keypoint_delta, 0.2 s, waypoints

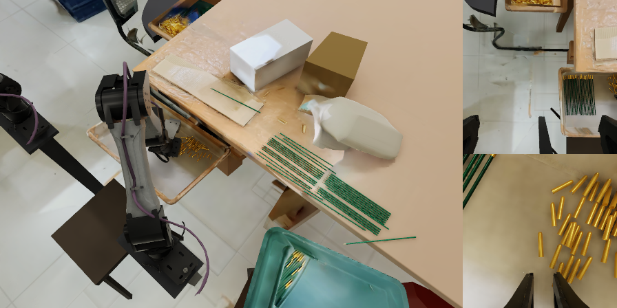R -221 950 510, 4 94 35, 98 4 -22, 14. L -490 468 758, 32 88 36, 77 -2 -63, 90. Camera 785, 0 89 46, 100 0 0

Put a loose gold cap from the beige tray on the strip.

R500493514501496509493497512
